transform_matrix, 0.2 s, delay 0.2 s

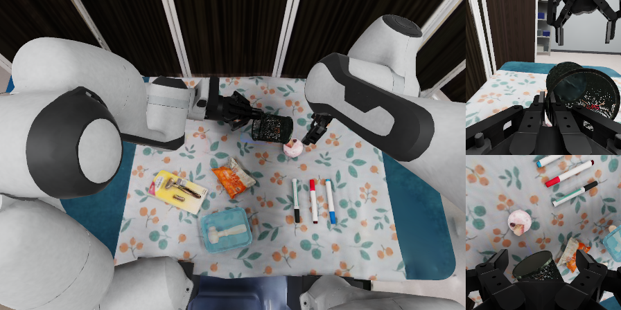R 435 -128 234, -12 20 -97, -93 32 18, 85. L 496 17 182, 7 -97 -25, -100 -8 5, 5. Camera 98 36 890, 35 5 -94, 11 -99 -2
right matrix: -0.351 -0.929 -0.119 0.435 -0.924 0.323 0.203 -0.128 -0.150 0.181 -0.972 0.234; gripper: 0.085
left matrix: 0.072 -0.995 0.066 0.496 -0.246 -0.081 -0.966 0.017 0.967 0.054 -0.250 0.182; gripper: 0.005

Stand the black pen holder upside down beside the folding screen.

right matrix: -0.046 -0.997 -0.057 0.456 -0.920 0.020 0.391 -0.112 -0.389 0.070 -0.918 0.278
left matrix: 0.006 -0.995 0.097 0.495 -0.037 -0.097 -0.995 0.000 0.999 0.002 -0.037 0.202; gripper: 0.000
